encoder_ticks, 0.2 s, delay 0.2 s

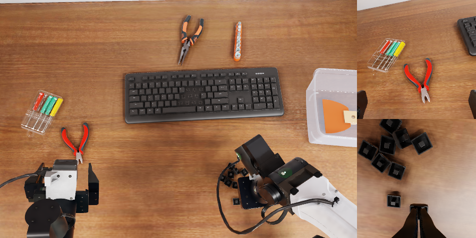R joints 31 70 34 -49 0 25, 162 -152 52, 8 5 -100, 10 -99 -4, 4. L joints -1 1 9 -32 -5 9, 214 263 134, 90 9 -43, 1 -98 -18, 94. Camera 27 35 897, 36 -2 -93, -3 -100 1
2404,2844,2435,1496,2052,2335,4,2042,2058,2149,1687,1990,2155,94

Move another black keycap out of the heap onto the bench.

2414,2896,2419,1517,2051,2403,0,2042,2058,2149,1687,1990,2155,94
